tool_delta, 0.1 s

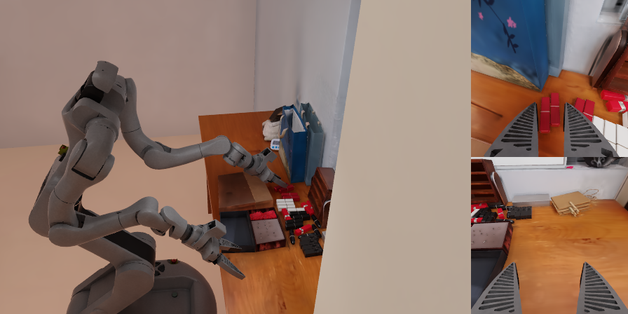R 16 1240 1141, 74 67 7, 10 0 -100, 119. L 210 1273 1661, 63 69 34, 47 1 -88, 50. Base. Camera 1328, 0 56 83, 100 0 0

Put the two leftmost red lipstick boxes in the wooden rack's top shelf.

R500500500500500500499 L498500518500500500501 B500500500
